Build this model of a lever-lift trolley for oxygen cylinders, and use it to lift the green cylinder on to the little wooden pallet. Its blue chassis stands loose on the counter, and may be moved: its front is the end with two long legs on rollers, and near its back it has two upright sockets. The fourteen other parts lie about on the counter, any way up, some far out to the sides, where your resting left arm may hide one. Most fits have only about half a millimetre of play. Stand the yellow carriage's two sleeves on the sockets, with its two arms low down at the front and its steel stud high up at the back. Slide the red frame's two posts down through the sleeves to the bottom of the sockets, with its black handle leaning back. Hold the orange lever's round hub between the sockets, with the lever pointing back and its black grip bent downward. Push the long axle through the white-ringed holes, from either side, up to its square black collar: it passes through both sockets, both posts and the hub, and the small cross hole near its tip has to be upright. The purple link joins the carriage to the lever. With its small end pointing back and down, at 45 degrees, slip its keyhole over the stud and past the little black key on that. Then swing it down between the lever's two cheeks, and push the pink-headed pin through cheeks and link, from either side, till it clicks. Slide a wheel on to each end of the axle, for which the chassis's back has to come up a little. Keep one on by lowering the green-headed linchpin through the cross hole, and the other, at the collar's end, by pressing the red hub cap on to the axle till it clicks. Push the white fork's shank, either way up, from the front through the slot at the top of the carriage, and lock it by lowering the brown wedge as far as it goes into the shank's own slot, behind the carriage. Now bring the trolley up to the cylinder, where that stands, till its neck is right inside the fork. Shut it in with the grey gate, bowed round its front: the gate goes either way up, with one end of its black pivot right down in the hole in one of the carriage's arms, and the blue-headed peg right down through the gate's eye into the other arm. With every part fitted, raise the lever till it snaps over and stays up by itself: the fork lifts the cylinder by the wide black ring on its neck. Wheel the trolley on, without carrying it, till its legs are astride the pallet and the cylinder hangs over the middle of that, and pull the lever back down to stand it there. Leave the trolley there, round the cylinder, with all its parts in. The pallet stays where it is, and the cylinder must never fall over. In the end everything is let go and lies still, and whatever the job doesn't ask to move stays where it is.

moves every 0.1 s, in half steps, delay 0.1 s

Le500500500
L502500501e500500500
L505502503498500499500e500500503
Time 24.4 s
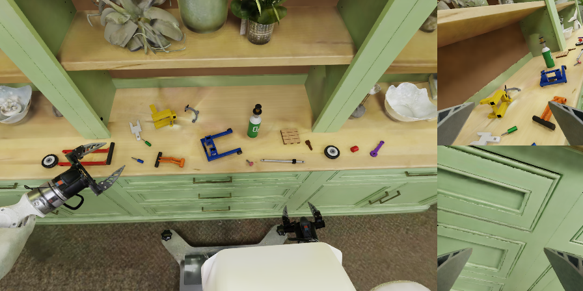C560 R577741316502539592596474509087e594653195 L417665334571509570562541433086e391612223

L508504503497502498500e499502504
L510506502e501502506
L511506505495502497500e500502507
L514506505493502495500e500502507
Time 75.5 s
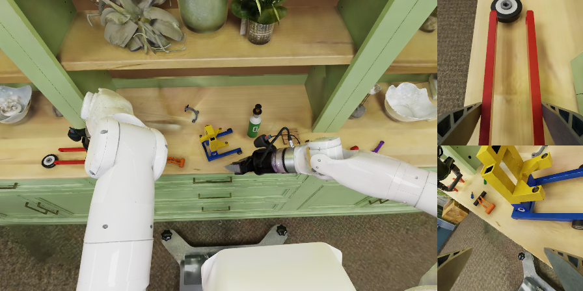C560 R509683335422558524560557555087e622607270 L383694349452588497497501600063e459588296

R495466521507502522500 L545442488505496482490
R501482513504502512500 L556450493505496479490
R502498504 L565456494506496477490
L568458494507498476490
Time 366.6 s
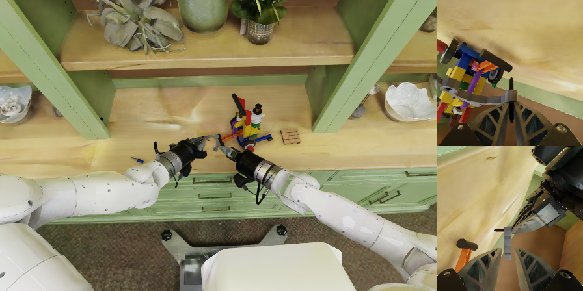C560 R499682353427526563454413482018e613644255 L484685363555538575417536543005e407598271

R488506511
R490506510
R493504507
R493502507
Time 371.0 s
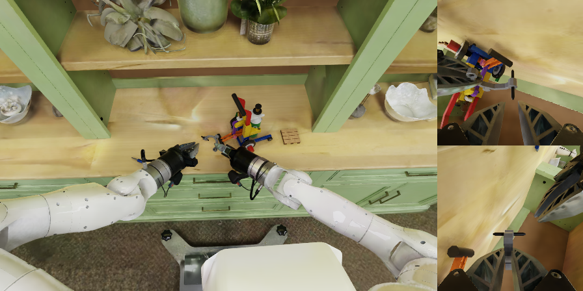C560 R495684356427526563453413482008e611645258 L478680354555537575417536543015e399595259

hold
R527488499497500505493 L497504493495494489500
R554474499493500510493 L496508488488490479500
R552474502497502508493 L500504490491492482500
R548474497499500509493 L502496497493494483500
R554470489498498510493 L502498494491492482500
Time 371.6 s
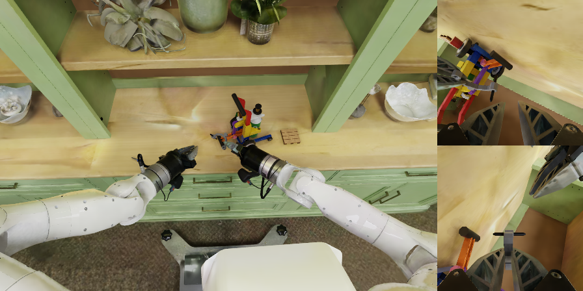C560 R504680355425524562458411485008e615641255 L477682352555536575419548535015e398597258

R568468494499498512493 L499500494489492480500
R539478496500498507493 L502498497495496487500
R541482494500500507492 L498496499496494488500
R552470488499500512493 L498498496493492483500
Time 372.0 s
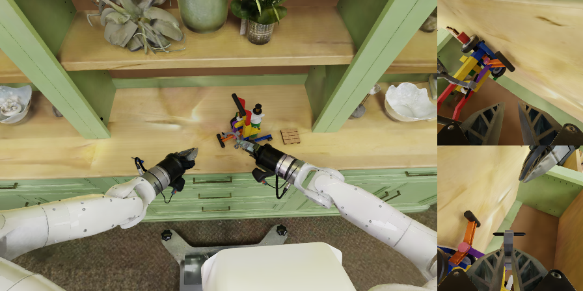C560 R515674353423519560466407485008e622634250 L477683350555535576424559528015e397599256

R566466490500500510493 L500500493490492479500
R539478493501500506492 L502498497495494487500
R542482500497506508492 L500498497494494488500
R556478500494508515492 L501496496491492482500
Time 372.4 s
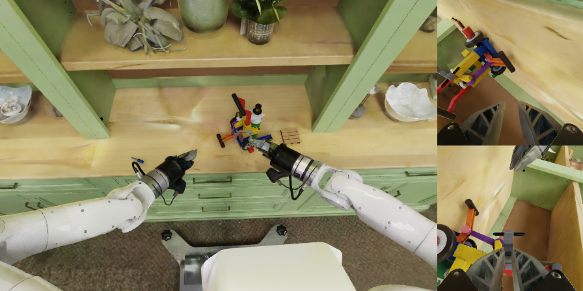C560 R524670352422515561470406486008e626627247 L476684349555534576430568521015e397601254

R570476505495510514492 L500498493490492479500
R572498509495510511492 L500500493489492480500
R571512510497510508492 L497500493489492480500
R574522510497512508492 L499498494492492480500
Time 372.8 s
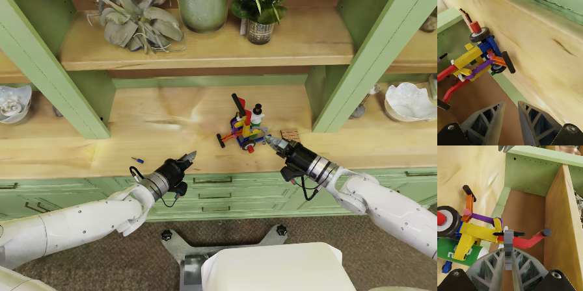C560 R539668353426510566479403491008e629621243 L476685347555532577440580510015e396603252

R547512506499508504492 L500498497496494488500
R545514512499508504492 L500500497494494488500
R557514520501510508493 L501498496491492482500
R571520525500512507492 L500498493490492479500
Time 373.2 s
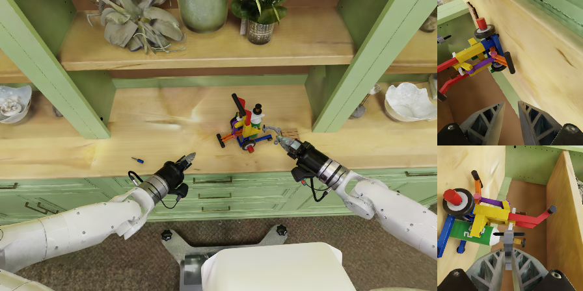C560 R550670356429506571483402492008e630621242 L475685345554531578449586502015e395604251

R544514514499508504493 L501498496495496487500
R530514531497512505492 L500498497495494487500
R527520553492518509492 L498498496491492482500
R529520559492520509492 L497500493491492482500
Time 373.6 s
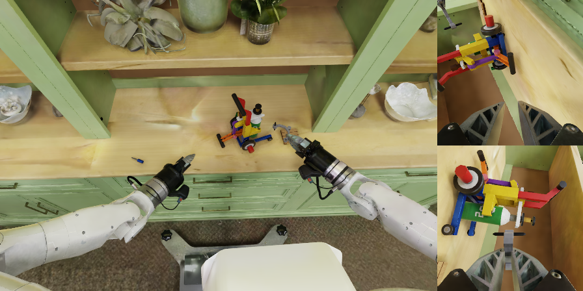C560 R558675362436507576487401498008e628625243 L475686343554530578459591494015e395605250

R507516561490516510492 L499498494491490482500
R486518566488514511492 L500500493489490480500
R476512566489514512492e465558522 L500498493490492479500
R466490556502506511492e461556524 L497500493490492479500
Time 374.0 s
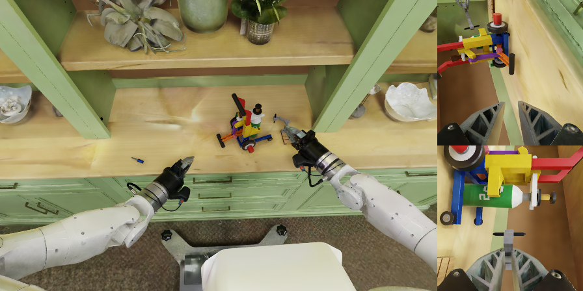C560 R557680374444510582494401508008e623634247 L474687342553528580473595484015e394607248

R454472548513498509492 L497502493489490478500
R459474542514496508492 L496500495491490482500
R455486515509498504492 L499500492490490479500
R454498492 L499500492487490476500
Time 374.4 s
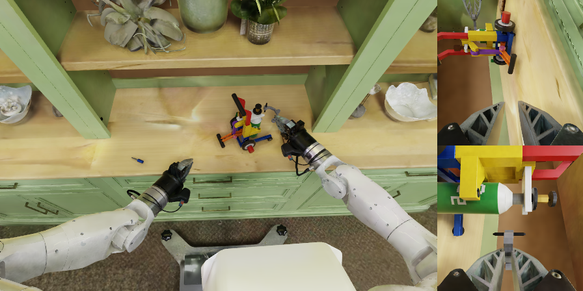C560 R549677381442502582498400501008e617641251 L474688340552527581487596476015e394608247

R459500486 L499500494491492482500
R479500492 L498498496490492479500
R494498498 L498502489485488473500
L494502488486486471500
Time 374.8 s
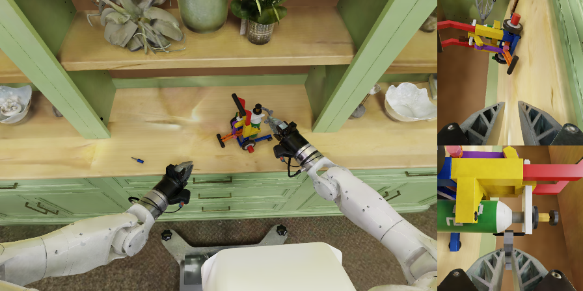C560 R543677379442501582499400500008e615643251 L473689338551527582504594467015e394609246

L498502489486488471500
L495504489483486471500
L495502489485486470500
L499500494493492483500
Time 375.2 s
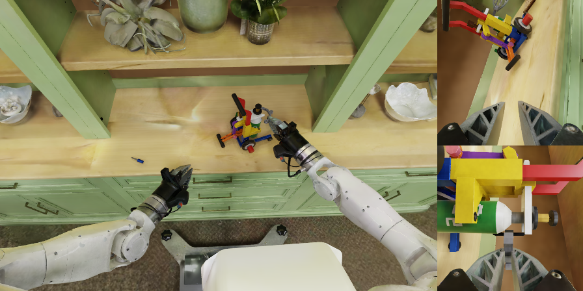C560 R543677379442501582499400500008e615643251 L473691334548526584531584456015e394610244

L498500496493494485500
L498498496489492480500
L496500495491490482500
L497500493491490482500
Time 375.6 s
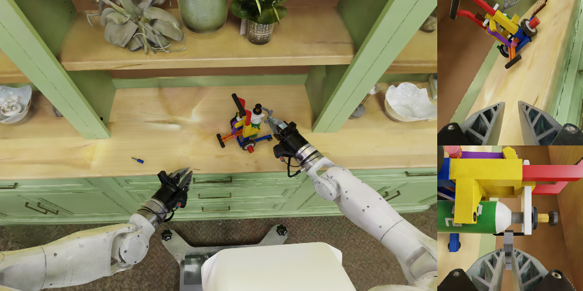C560 R543676379442501582499400500008e615643251 L472692333547526584541578453015e393610243

L499502492489490478500
L499498494491492482500
L498498499496496492500
L500496503
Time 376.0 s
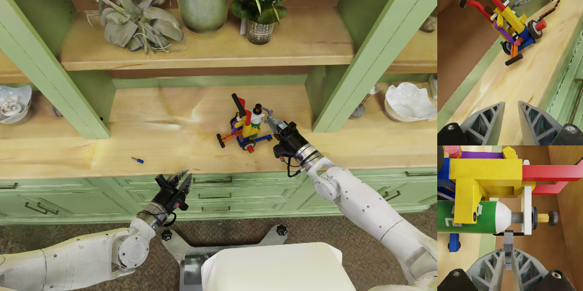C560 R543676379442501582499400500008e615643251 L471692331545526585554568450015e393611242

L501496506
L501496506
L502496504
L500496503
L500496503
L500496503
L500496503
L500496503
L500496503
hold
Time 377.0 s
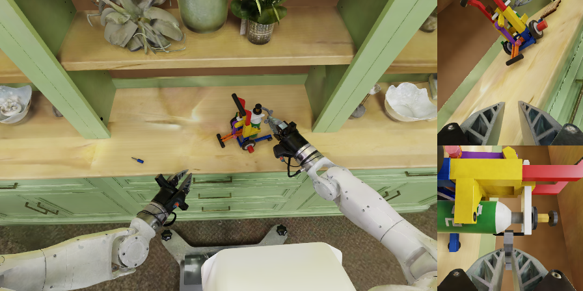C560 R543676379442501582499400500008e615643251 L471692331545526585554568451015e393611242

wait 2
R491502496
R485504494
R483504493
R487502494
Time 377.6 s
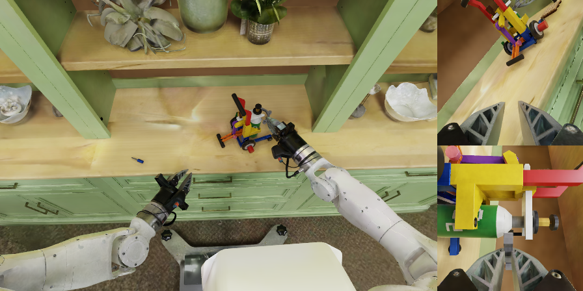C560 R541677379442501582499400500008e615644251 L471692331545526585554568451015e393611242

R489502495
R486502495
R491502496
R491502496
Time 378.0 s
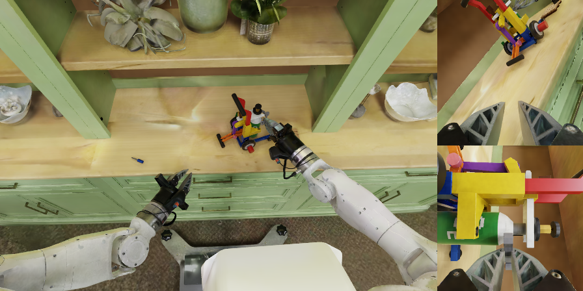C560 R539677378442501582499400500008e614644251 L471692331545526585554568451015e393611242

R489502495
R491502496
R494500498
hold
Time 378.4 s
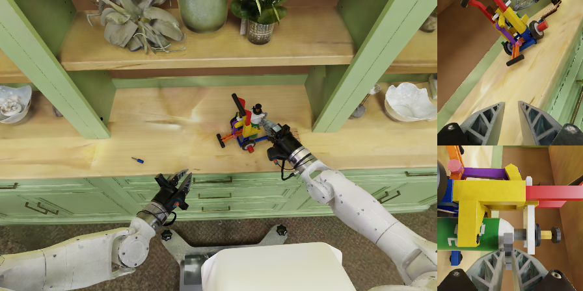C560 R538677377442501582499400500008e614645251 L471692331545526585554568451015e393611242

hold
R500506500
R500512500
R500516500
R500516500
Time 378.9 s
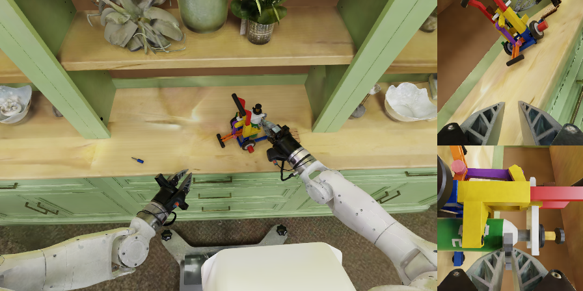C560 R537679377442501582499400500008e613645251 L471692331545526585554568451015e393611242

R502514501
R502512501
R502508501
R500508500
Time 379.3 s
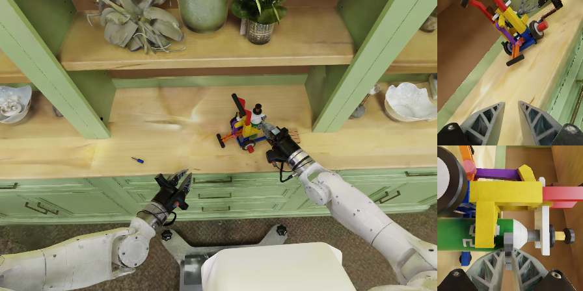C560 R537682377442501582499400500008e612646251 L471692331545526585554568451015e393611242

R502510501
R502508501
hold
hold
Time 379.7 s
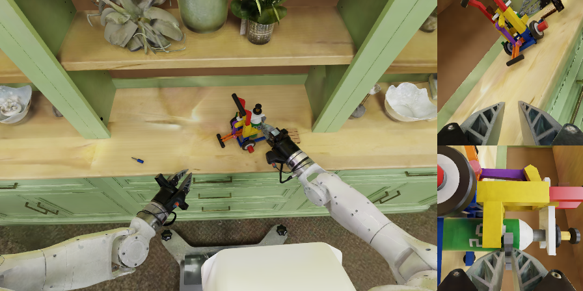C560 R538683377442501582499400500008e612647251 L471692331545526585554568451015e393611242

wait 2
R500500500500498500514
R500500500500498500509
R500500500500500500505
hold
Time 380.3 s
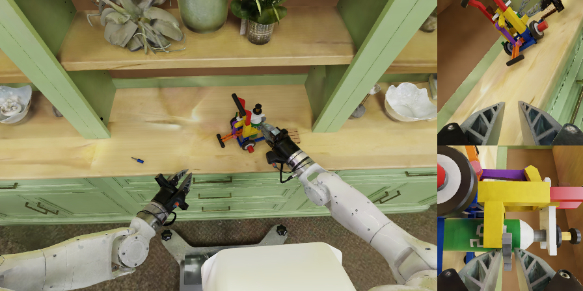C560 R538684377442501581499400500017e612647251 L471692331545526585554568451015e393611242

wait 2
R507498490
R514500480
R513500485
R511500488
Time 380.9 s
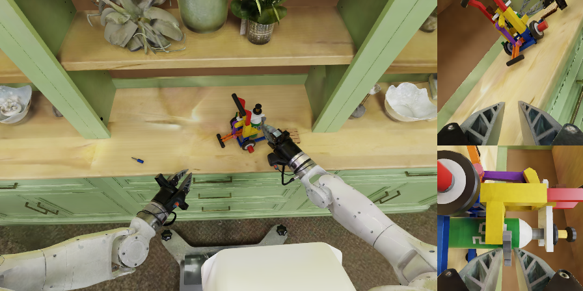C560 R539684374442501581498400500016e614646250 L471692331545526585554568451015e393611242

R512496486
R512498486
R510498490
R510498490
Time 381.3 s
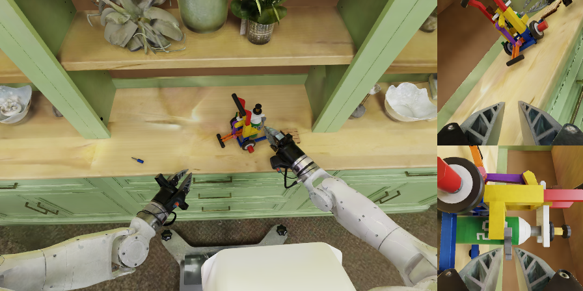C560 R541684372442501581499400500016e615644248 L471692331545526585554568451015e393611242

R510498490
R510500490
R507498493
R504498498
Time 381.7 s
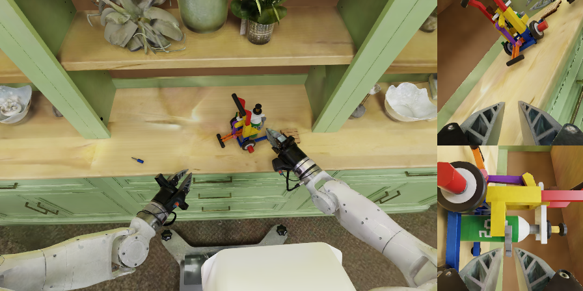C560 R542684370442501581499400500016e617643247 L471692331545526585554568451015e393611242

hold
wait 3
R502472487 L523500516494492501500
R503446471 L545502529488484504500
R499460477 L547492520494492501500
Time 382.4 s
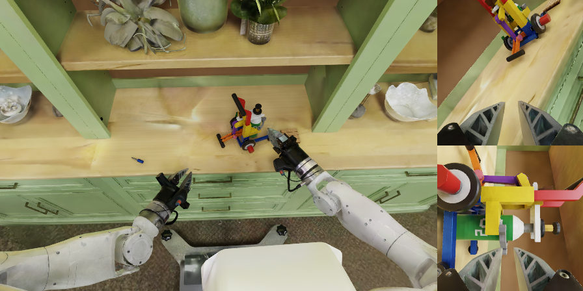C560 R543678368442501582499400500016e619640245 L474693334539531587556567451015e395612246

R496464475 L543492518496492499500
R500452468 L539502525491486503500
R501438464 L560494530490488500500
R487440466494498501514 L562494533487484501500
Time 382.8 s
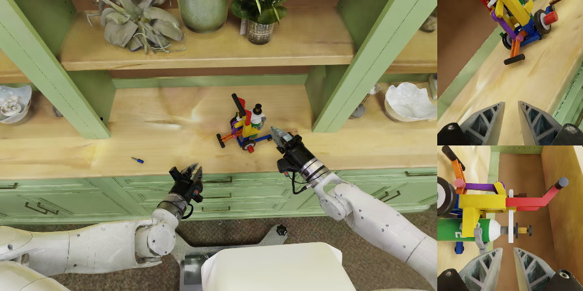C560 R543668362442500582499400500016e625632242 L482693339530537588559565452015e400616257

R477442470486498502514 L568494535486480502500
R479454478489498502509 L561490528492488501500
R469474485484496501500 L560494530492488501500
R456492489473494503500 L555502536487480505500
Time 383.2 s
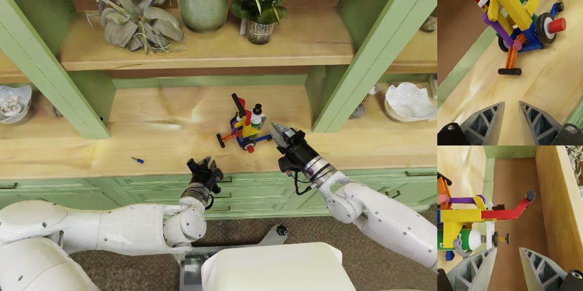C560 R539661358442509581501401511030e629624240 L492694345517546587563563454015e410622269

R463484494482496505500 L557494530492488501500
R461484493481496503500 L532492513e529504525
R453494487469494505500 L505500503
R445482484468494507500
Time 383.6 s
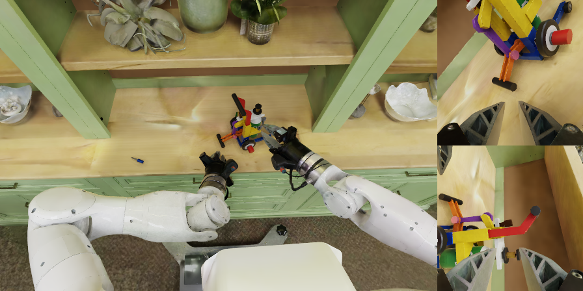C560 R531661355438522575503405531030e629623242 L499692349512549586565561456015e417626275

R448482483468496507500 L497504498
R445478484470496508500 L497504498
R446476487472496509500 L497504498
R444472486469496510500 L498504499
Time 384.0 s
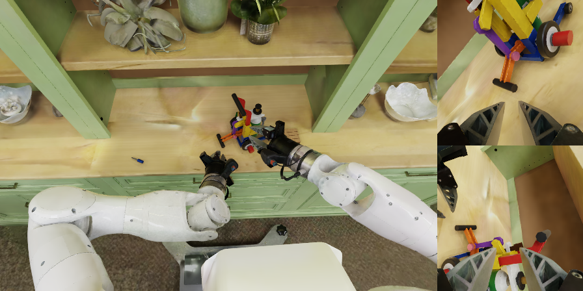C560 R520659352435537567507416554030e626627248 L499692349512549586565561456015e418625276

R444472483469498510500 L498504499
R443468480470498508500
R442470474468498507500
R442472474468500507500e457532555
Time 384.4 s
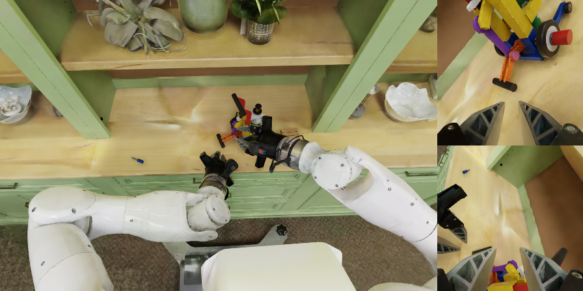C560 R510655347433549555512433573030e620633257 L499692349512549586565562455015e418625276

R442476474468500507500e453528557
R442482479467504506500
R441490483468506504500
R432498489469504503500
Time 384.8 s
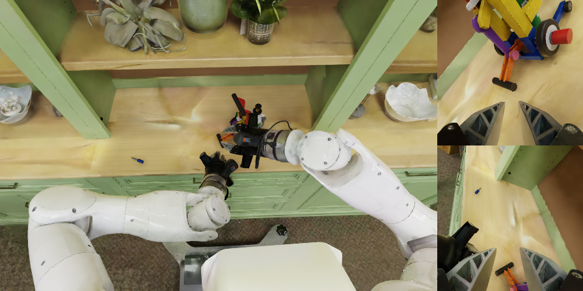C560 R498653341432559544517454587030e610637268 L499693349512549586565562455015e418625276

R428508499468504500500
R450504502481502499500
R453510504484502499500
R444522507481506496500
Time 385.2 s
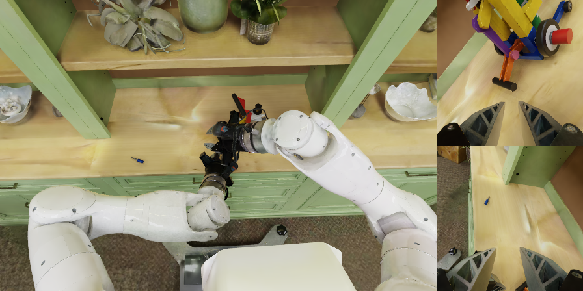C560 R488654341433565536519468593030e599637279 L499693349512549586565562455015e418625276

R434524510481504496500e480408571
R445534520482506490500e467414565
R445536523485506490500
R443534516487506491500
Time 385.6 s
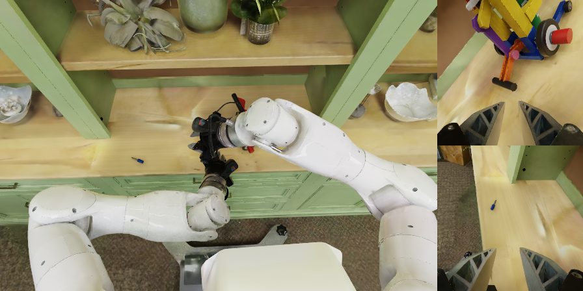C560 R475660342435571528521482596030e592625290 L499693349512549586565562455015e418625276

R442538510487506494500e438474533
R443538512489506495500
R442540510488506496500
R441540508490508498500
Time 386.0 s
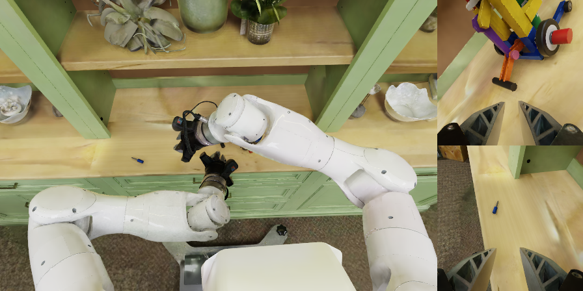C560 R461668344439576523525492596030e578621297 L499693349512549586565562455015e418625276

R442542503493508500500e443500509
R442542499493508500500e447500507
R446544501496508499500
R443542497496508502500
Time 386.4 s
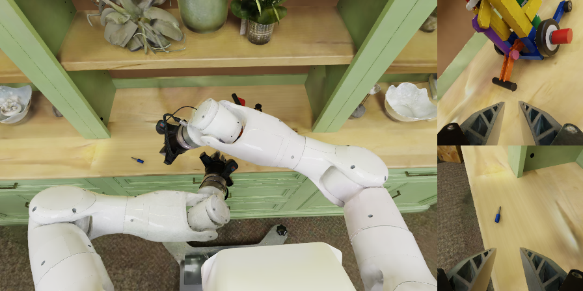C560 R449675345440577523531496595030e566623298 L499693349512549586565562455015e418625276

R445548491495508504500
R445550491498510503500e453510494
R451546490498510503500e456504496
R461542493500508500500
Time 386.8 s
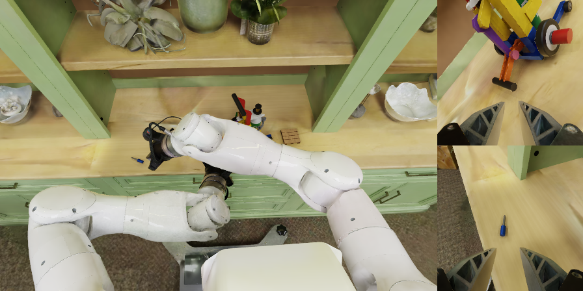C560 R437684343440576525537499593030e557627297 L499693349512549586565562455015e418625276

R469532495500508500500
R475530497
R481524503e479486502
R488522506e484482506
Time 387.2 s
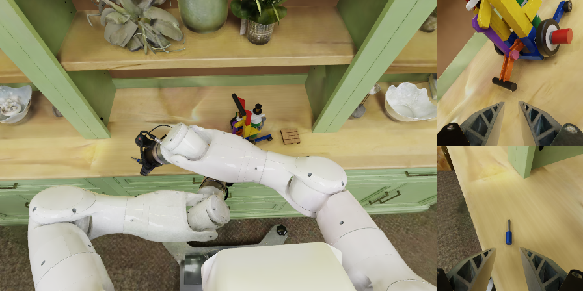C560 R432689342440575527541500591030e551628295 L499693349512549586565562455015e418625276

R493516510
R492514504
R492510504500502500500
R492510504
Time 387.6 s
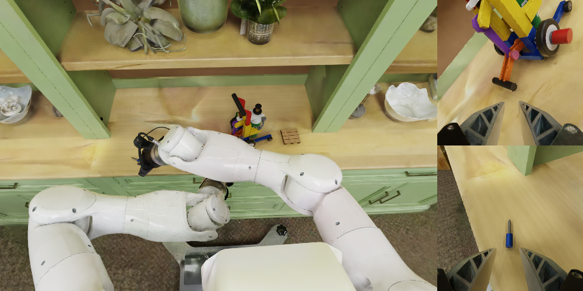C560 R430693343441576527541499591030e548626296 L499693349512549586565562455015e418625276

R492512504e489488502
R492512504e491486503
R498506506
hold
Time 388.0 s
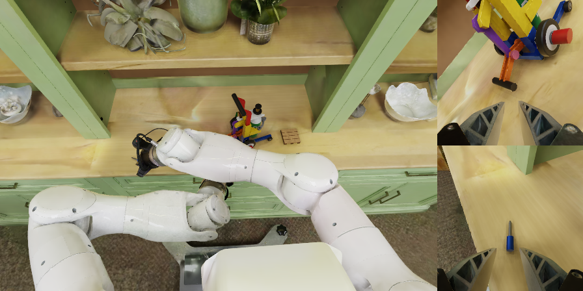C560 R429695343441576528542499591030e546625296 L499693349512549586565562455015e418625276

hold
hold
R490514508
R480524511
R483528510
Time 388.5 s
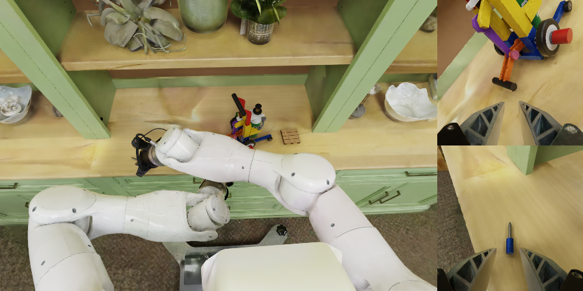C560 R426697344440575528541499591030e543625295 L499693349512549586565562455015e418625276

R493518507
R495514507
R491514506
R492516504
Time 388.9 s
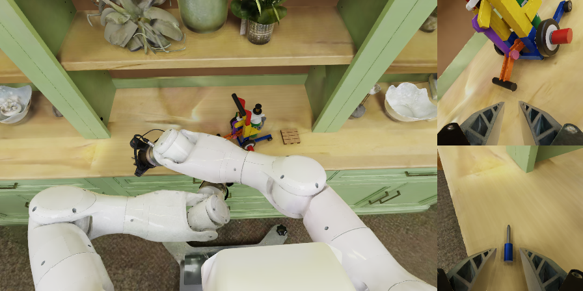C560 R424699346441576528541499591030e539625294 L499693349512549586565562455015e418625276

R494514505
R497510505
R496510502
R493512503
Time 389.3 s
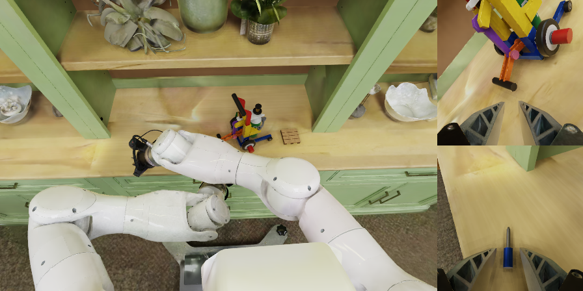C560 R423701346441576528542499591030e536625292 L499693349512549586565562455015e418625276

R493512503
R496508502500500500469
R500504503500500500469
R500502500500500500483
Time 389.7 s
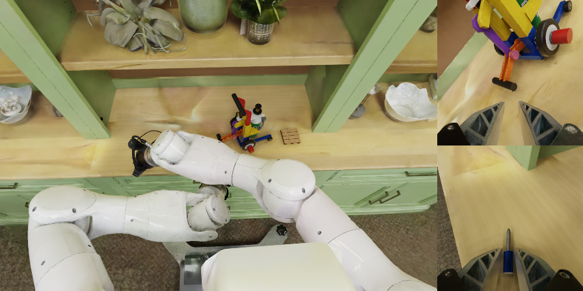C560 R422703347441576528542499591013e534625292 L499693349512549586565562455015e418625276

R500502500500500500491
R500502500500500500491
R503502500500500500491
R501502498
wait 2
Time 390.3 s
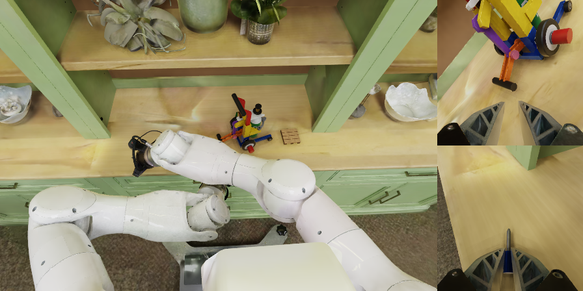C560 R422703347440575528542500591010e535625292 L499693349512549586565562455015e418625276

hold
R503472500501500498491
R504442498
R499446502
R507448497508490496491
R521442490511484488491
